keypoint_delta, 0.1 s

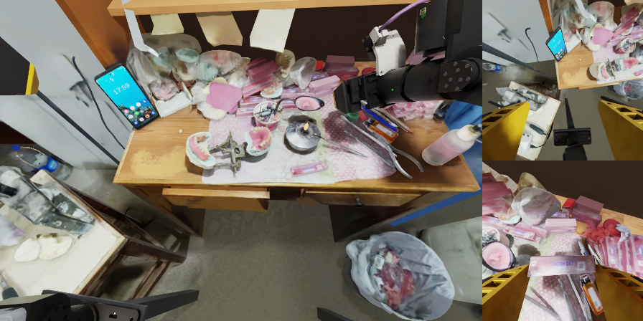R 238 346 358, -18 72 67, 96 -3 29, 83. L -311 158 210, 7 89 45, 99 0 -16, 93. Camera 612, -5 87 49, 100 6 0

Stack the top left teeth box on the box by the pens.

R486489429523475540508480509 L500500500
